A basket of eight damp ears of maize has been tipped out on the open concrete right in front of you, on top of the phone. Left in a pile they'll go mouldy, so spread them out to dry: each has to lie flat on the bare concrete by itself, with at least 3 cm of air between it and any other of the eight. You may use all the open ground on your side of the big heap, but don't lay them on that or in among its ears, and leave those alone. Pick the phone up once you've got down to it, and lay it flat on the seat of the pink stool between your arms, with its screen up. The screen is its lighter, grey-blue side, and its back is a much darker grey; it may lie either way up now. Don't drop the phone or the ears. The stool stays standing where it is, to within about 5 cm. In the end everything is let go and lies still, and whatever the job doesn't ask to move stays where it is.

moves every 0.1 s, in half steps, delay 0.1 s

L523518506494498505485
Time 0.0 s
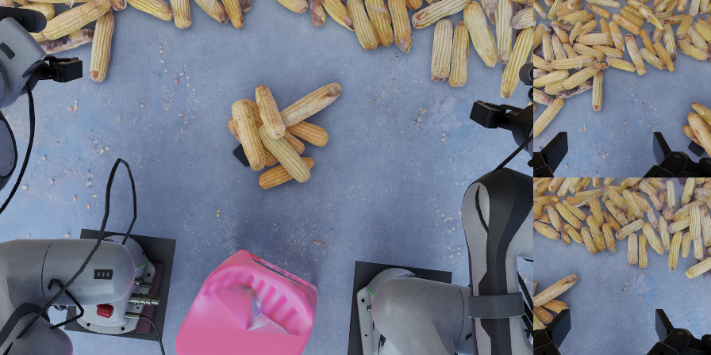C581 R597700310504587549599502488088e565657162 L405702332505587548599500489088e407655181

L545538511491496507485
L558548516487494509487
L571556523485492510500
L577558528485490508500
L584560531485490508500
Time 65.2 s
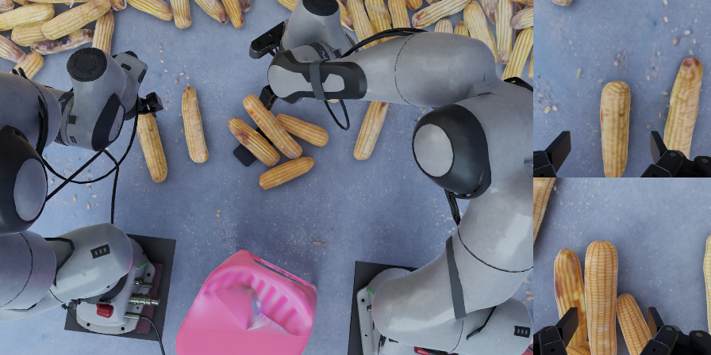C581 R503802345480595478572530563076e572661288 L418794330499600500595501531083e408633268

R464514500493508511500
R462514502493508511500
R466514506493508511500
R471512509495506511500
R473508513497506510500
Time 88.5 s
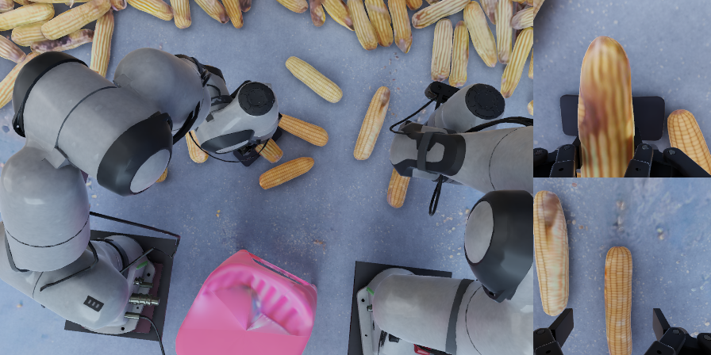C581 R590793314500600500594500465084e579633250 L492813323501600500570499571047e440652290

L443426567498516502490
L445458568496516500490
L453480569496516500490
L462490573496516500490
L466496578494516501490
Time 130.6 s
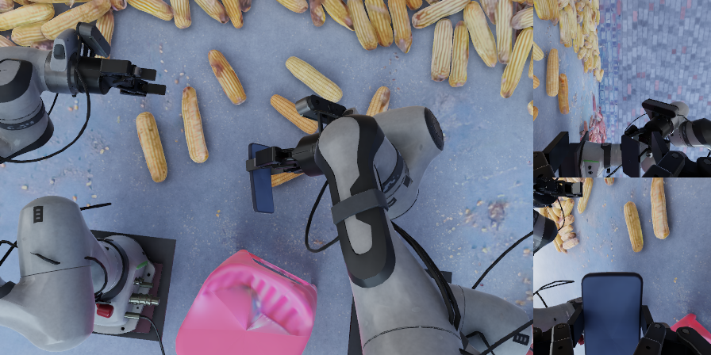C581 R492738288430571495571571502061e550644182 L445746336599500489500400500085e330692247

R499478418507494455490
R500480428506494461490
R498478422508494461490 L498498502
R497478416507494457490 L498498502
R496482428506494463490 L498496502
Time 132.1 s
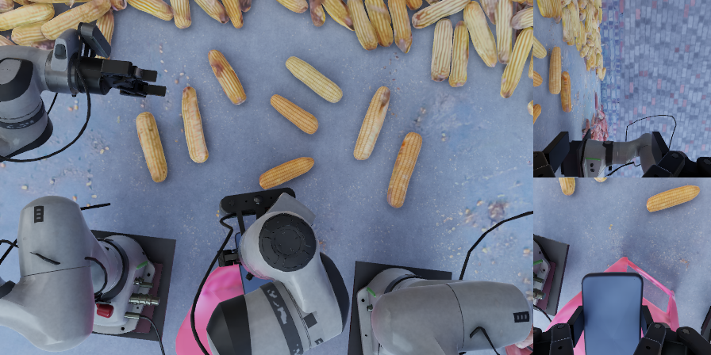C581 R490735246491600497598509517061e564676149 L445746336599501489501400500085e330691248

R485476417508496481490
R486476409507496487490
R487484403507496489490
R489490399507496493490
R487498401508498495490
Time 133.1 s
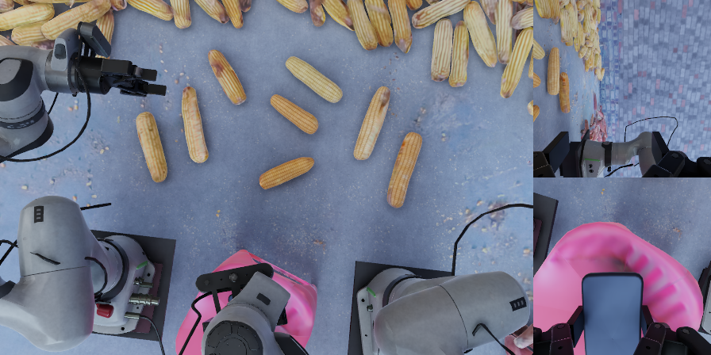C581 R488739219502600499598498518061e579685146 L445746336599500489500400500085e330692248

R485518475
R486514483505498506490e526496503
R487510489505498506490e527492505
R485510490503498506490
R485512490503496506490
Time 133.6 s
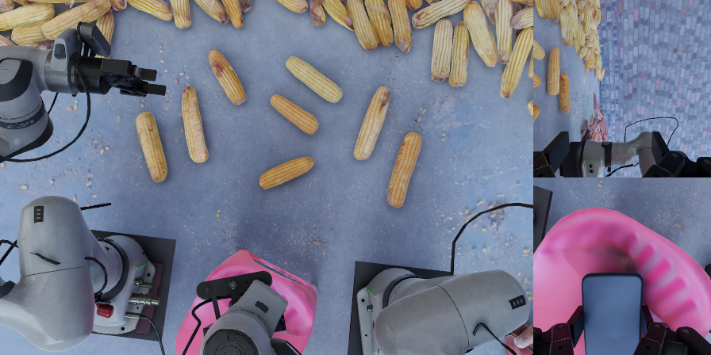C581 R489744217503600499598498517061e581686145 L445746336599500489500400500085e330692248

R483512490503496506490
R483512490503496506490
R483508490503496506490
R483502490503496506490
R483498490503496506490
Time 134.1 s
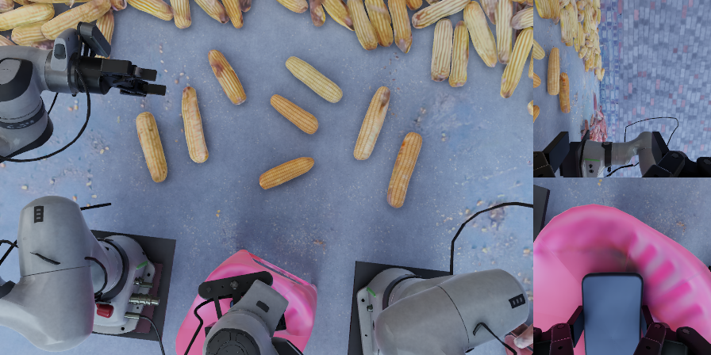C581 R488747217502600499598498517061e582687145 L445746336599500489500400500085e330692248

R483496490503496506490
R483496490503496506490
R485498490
R491498491
R495498494
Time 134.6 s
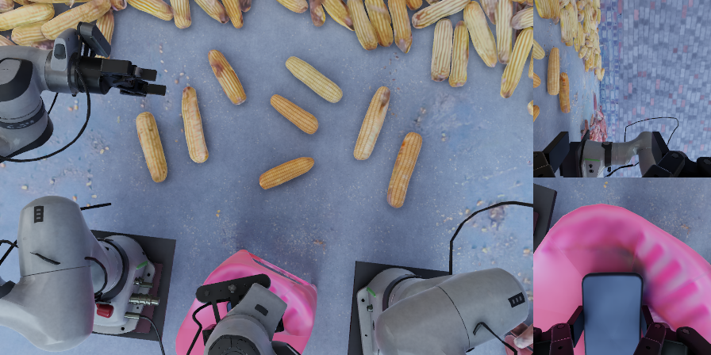C581 R487746216500600501598500519061e583687145 L445746336599500489500400500085e330692248

R498498496e499482506
hold
hold
hold
hold
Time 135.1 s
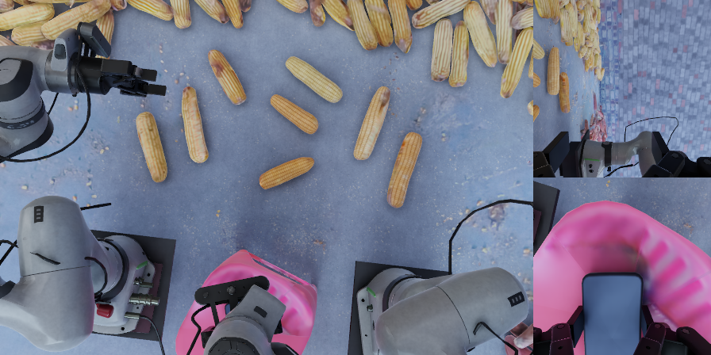C581 R486747215499600500598501519061e584686146 L445746336599500489500400500085e330692248

R502496502
R502496502
R502496502
R502496502500500498527
R502494502500500498527
R502478502500500498527
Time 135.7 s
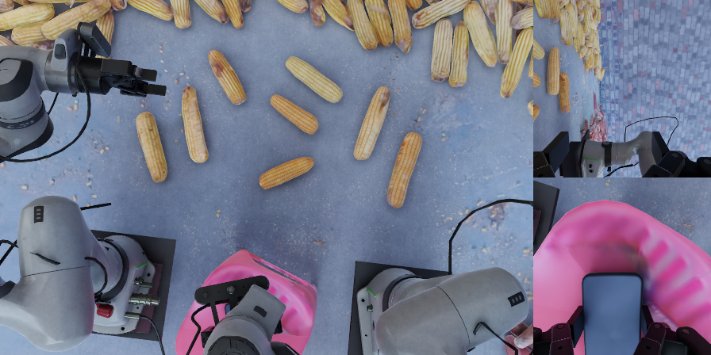C581 R486747215499600500598501519064e584685146 L445746336599500489500400500085e330692248

R502462502500500498520
R502438498500500498511
R504422496
R505406491
R505398491497502494500
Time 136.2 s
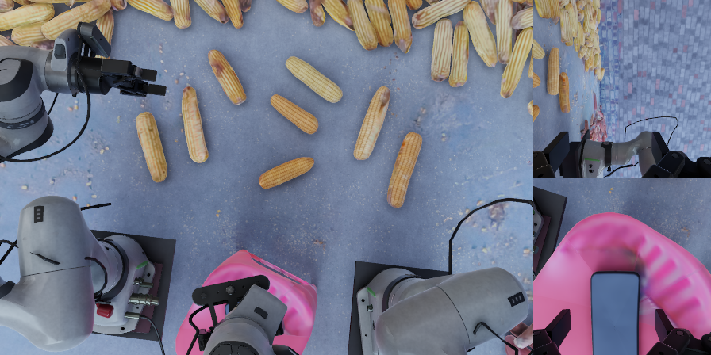C581 R486737216498600502598502519088e584682147 L445746336599500489500400500085e330692248

R505426493495502494500
R503458494495502494500
R505488493497502492500
R507502493497500492500
R509504493499500492500
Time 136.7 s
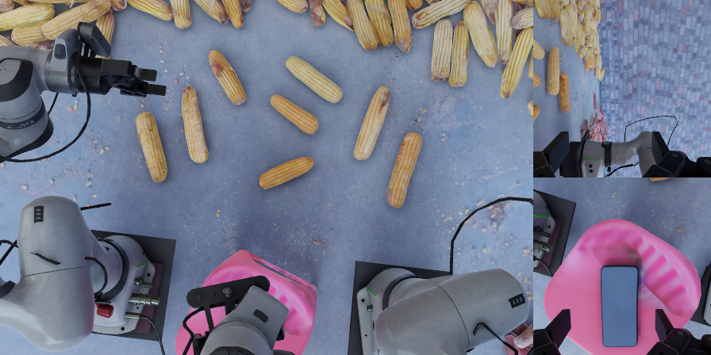C581 R485726216497600500598503519088e583678148 L445746336599500489500400500085e330692248

R509504493499500494500
R506504495
R504504498
hold
hold
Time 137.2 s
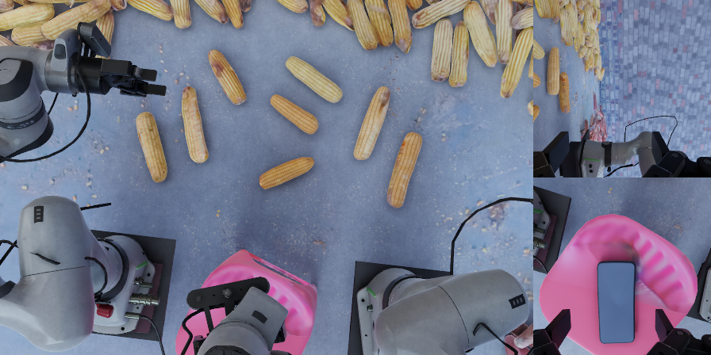C581 R486726215500600499598500519088e582678148 L445746336599500489500400500085e330692248

hold
hold
hold
hold
hold
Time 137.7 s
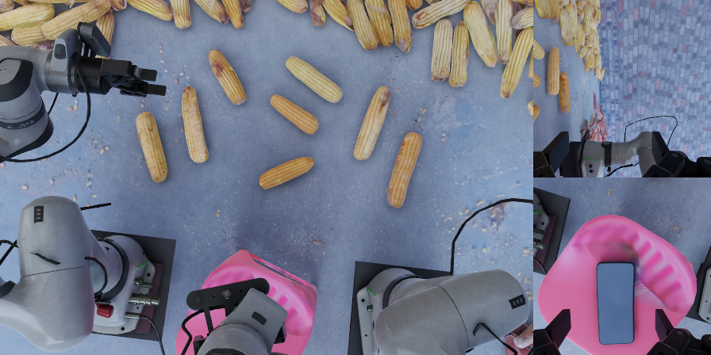C581 R486726215500600500598500519088e582679148 L445746336599500489500400500085e330692248

hold
hold
hold
hold
hold
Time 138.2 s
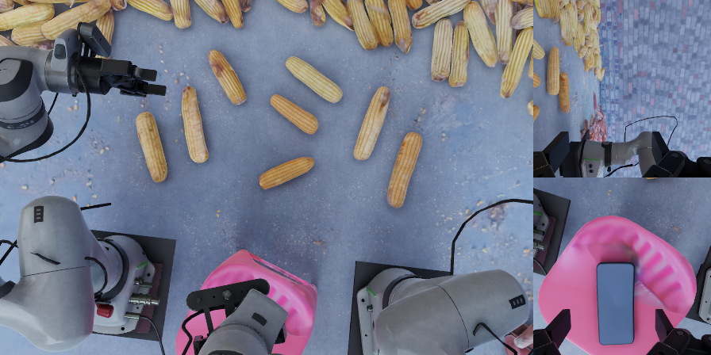C581 R486726215500600501598500519088e582680148 L445746336599500489500400500085e330692248

hold
hold
hold
hold
hold
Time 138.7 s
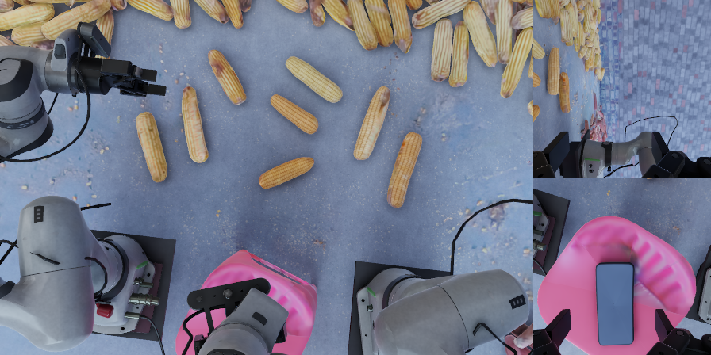C581 R487726216500600501598500518088e582680148 L445746336599500489500400500085e330691248

hold
hold
hold
hold
hold
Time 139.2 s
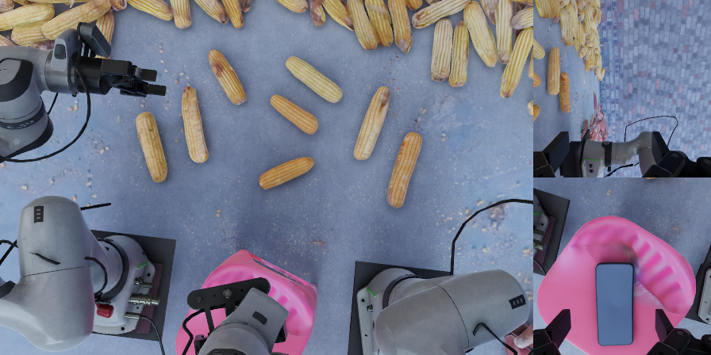C581 R487726216500600501598500519088e582680148 L445746336599500489500400500085e330691248

done
